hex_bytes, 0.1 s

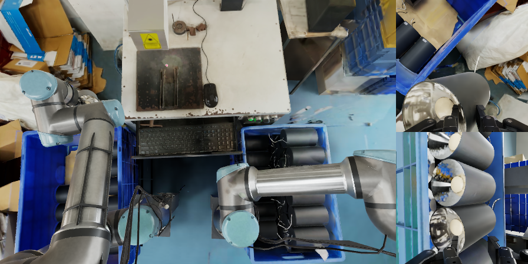R 641 1090 26, -81 58 -4, -58 -81 -3, 43. L -452 825 300, -18 96 23, -71 -29 65, 26. Camera 1004, 0 98 21, 100 0 0

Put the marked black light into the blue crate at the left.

80080080080080080083E9C48607DC89581C704FEF
